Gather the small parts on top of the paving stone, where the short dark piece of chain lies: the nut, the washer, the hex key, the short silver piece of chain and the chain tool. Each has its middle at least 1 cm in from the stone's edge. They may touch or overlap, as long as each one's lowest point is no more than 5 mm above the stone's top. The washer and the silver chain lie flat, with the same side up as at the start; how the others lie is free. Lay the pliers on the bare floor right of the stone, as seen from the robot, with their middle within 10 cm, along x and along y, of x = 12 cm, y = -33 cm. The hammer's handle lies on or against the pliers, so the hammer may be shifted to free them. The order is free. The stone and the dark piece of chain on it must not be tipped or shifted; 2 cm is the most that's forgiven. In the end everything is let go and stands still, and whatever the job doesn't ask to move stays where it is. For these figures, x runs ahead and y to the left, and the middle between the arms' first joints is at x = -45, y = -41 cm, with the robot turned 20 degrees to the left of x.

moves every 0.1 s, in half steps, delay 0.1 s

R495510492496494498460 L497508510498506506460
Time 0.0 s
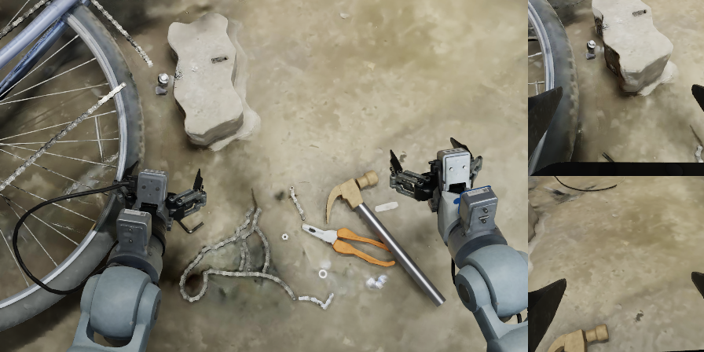C576 R563761328484558580598500519102e609705184 L461767320508560580599503488101e436707174

R487520485494488496461 L494514522497510514460
R480534474489478491471 L489524539496516524460
R477546464485472487490 L490532547494522528462
R477548464487472487500 L488534551494524530475
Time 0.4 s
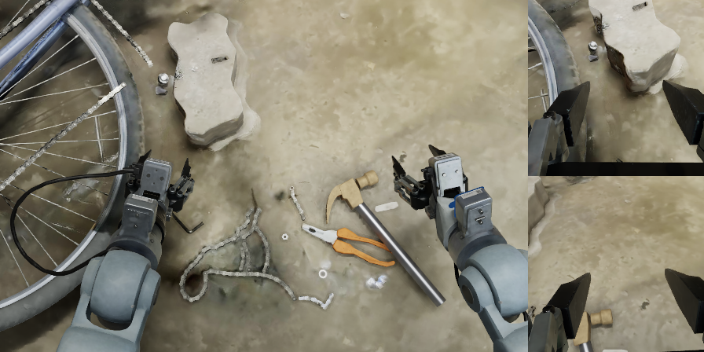C576 R560766324478563574595497531064e614703187 L460770325508563577597514478055e431708182

R473550464485472487500e559478545 L488534551494522532486
R473552462485470487500e560480553 L488536551492522531500e447498592
R473548464485470487500 L488536553492524529500e449492594
R475552462485470487500 L486534553494524532500
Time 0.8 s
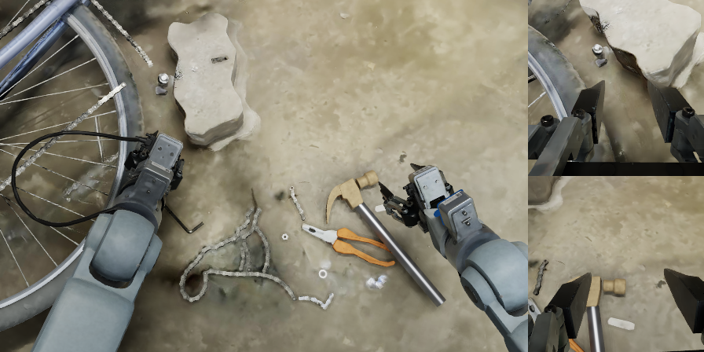C576 R555776316470573562586493550063e624699195 L457777336506569573586533462036e421709199

R475548466487470487500 L486536551492522531500
R477550464485470487500 L488536551492524529500
R473548464485472487500e527492566 L484534553494524530500
R477548466485472487500e525494570 L482536553494522532500
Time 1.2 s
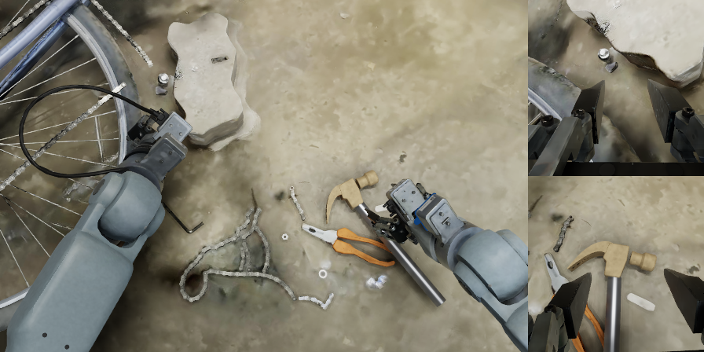C576 R550786307466582546573492568063e629698205 L455784346503573568569548446036e415707216

R475550464485470487500 L486534551494522532500
R477550464485470487500 L484534551492522531500
R477546466485472489500 L484534549492522529500
R487528481493484491500 L489520533497512518500
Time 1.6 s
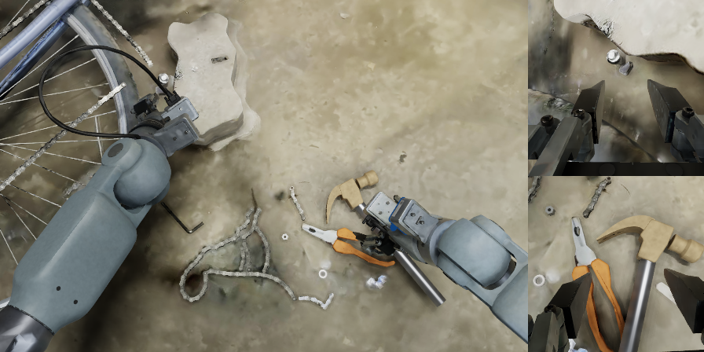C576 R545796299465589529556495583063e632698218 L452790356497577564547558433036e414705232

R489524485494486494500 L492520525497510514500e516504527
R488528477490482493500 L494522524497512514500e520506528
R489528481491484491500e515476587 L494520524497508512500
R497520492497488492500e509480569 L493516517497506510500
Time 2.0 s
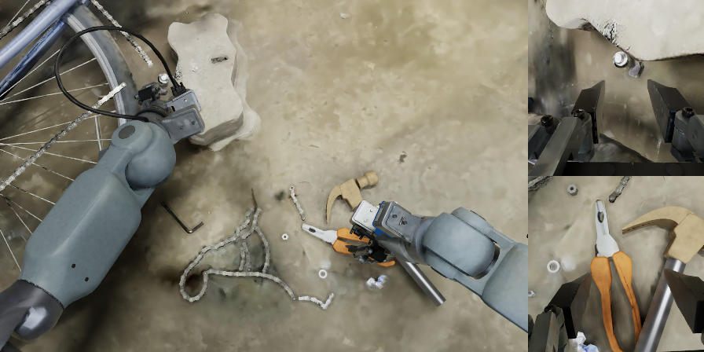C576 R542801295466592520546498589063e633697229 L450794362494577563535561429036e417705240

R500514494498490494500e501492536 L499514514
R499512492496494498500 L497514512
R496510494498494498500 L497514512e520512502
R496508496 L497512512e522514500
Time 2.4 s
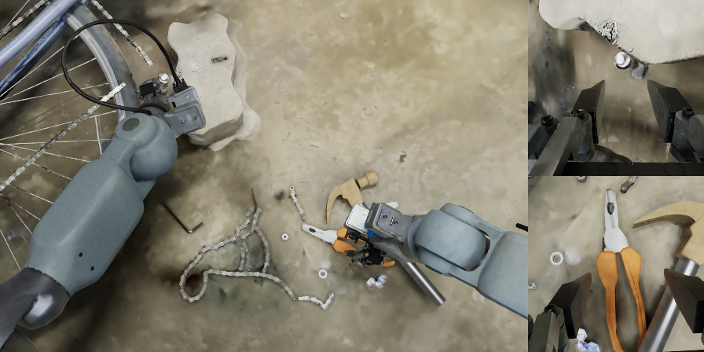C576 R541804293468594516541498591063e634694238 L450797365493578562531561427036e419705243

R494506494498496498500 L497512508
R496508496496496498500e500492530 L495514508
R500506500 L497510510
R502504500 L497504508
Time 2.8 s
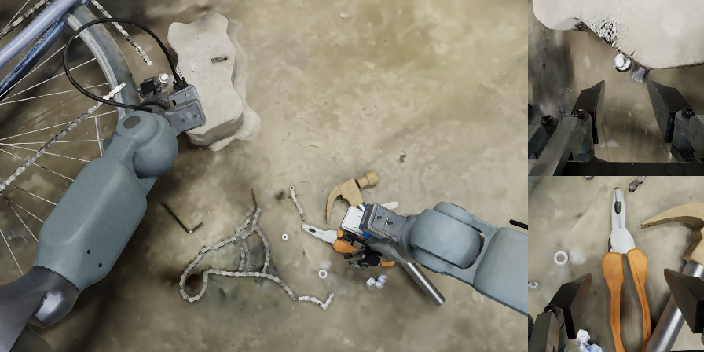C576 R540805292469594514538499592063e634694242 L450799367493578562531561427036e422706243

L498500504
hold
hold
R494518502 L499506508500506506500
R490534503 L499512514499512510500
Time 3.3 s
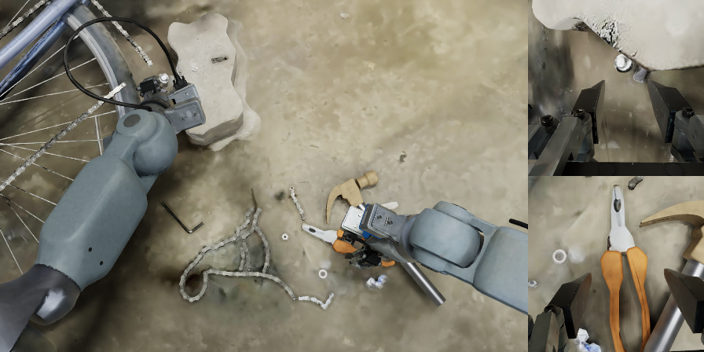C576 R540806292469594513538500592063e633694242 L449800367493578562530561427036e423706245

R486542505 L499522518499518516500
R487544507 L494528520498522520500
R494528506e486506521 L495520512497514512500
R500514502e496496520 L493520512
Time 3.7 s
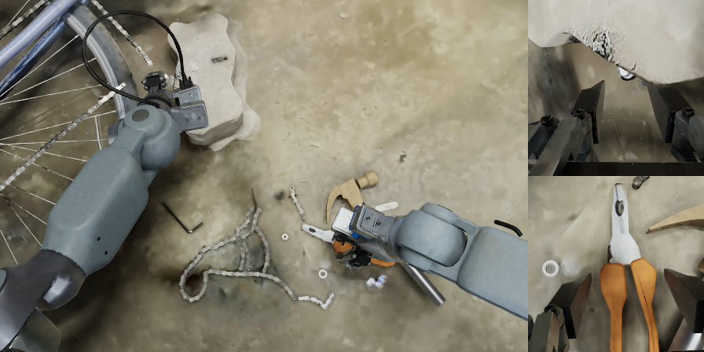C576 R537813293469594513538500592063e629698244 L449803371493577563514563424036e424705249

R502508504 L497522518e527510510
R500508502 L497522516e529512510
R496506500 L493520512
R496504502 L491516509
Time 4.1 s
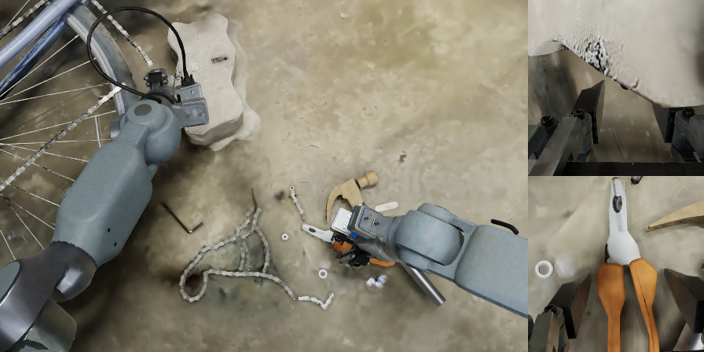C576 R537815293469594513538500592063e628697246 L449807374493578562513563423036e429706252

R498504502e501492518 L495510510
Re502488522 L497510510
L497510510
R504500500 L497512510
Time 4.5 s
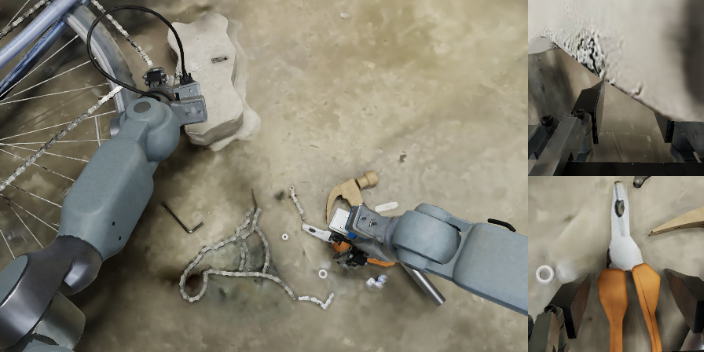C576 R536816293469594513538500592063e628697249 L448809376493578562513563423036e431707254

L497508508
R502500500500500500460 L496504504500500500465
R500500500500500500460e501494510 L498500502500500500465
R500502496500500500460e501494510 L500500502500500500476
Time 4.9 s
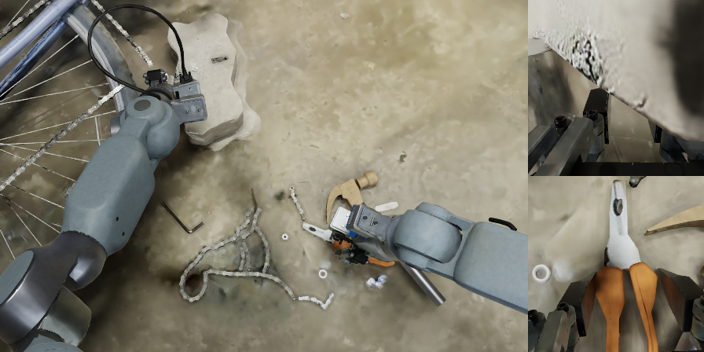C576 R537815294469594514538499592051e628696249 L448811377493578562513563423023e432707255

R500502496500498500460 L500498500500500500479
R500502496500500500460 L500496500500500500479
R502502496500500500460 L500496500502500500479
hold
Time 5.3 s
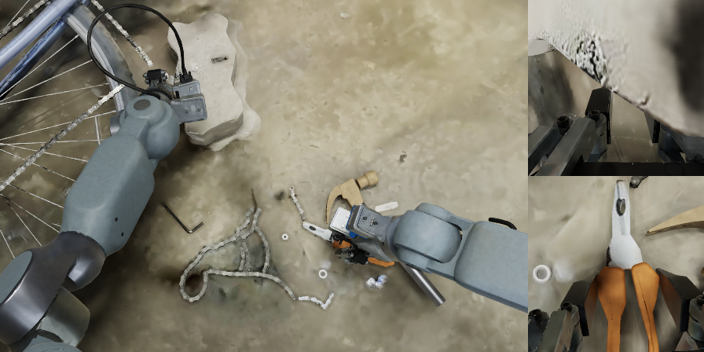C576 R537815294469594514538499592050e628696250 L448810377493578562513563423022e432706255

hold
L498498502
L498496502
L498498502
hold
